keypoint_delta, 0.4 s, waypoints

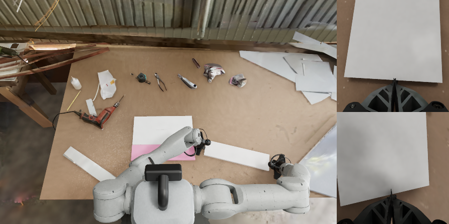R 644 1268 352, -1 89 46, 30 -44 85, 0. L 240 1279 458, 44 90 4, -18 14 -98, 0. Camera 1292, 0 87 49, 100 -1 0

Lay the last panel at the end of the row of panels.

R490503501493500502493500502 L507496495505499500505499500
